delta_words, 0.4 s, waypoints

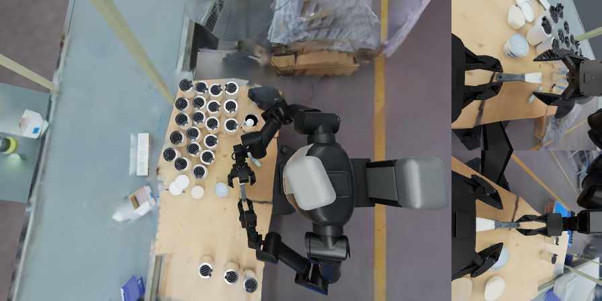R 91 1215 -55, 10 73 -67, -99 0 -14, 92. L 105 1260 -131, -10 74 67, 99 1 14, 25. Camera 1425, 0 99 12, 100 0 0

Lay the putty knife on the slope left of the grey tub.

R right 0 tipaway 0 open 1 L left 4 down 24 near 155 tipaway 2 ccw 20 tipright 3 close 19
